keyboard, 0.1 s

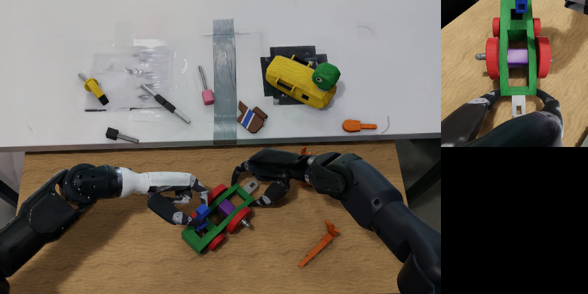R 54 943 326, -41 83 -39, -69 0 72, 52, tips 0 96 172, 1 165 187, -13 98 116, -31 103 119, -51 105 116. L -34 861 249, 74 16 -66, 64 15 75, 11, tips 37 96 172, 37 128 181, 37 94 119, 53 96 115, 70 102 111. Camera 905, 0 91 42, 100 0 0

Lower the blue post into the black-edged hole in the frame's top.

R> x51 L> f1 l1 x11
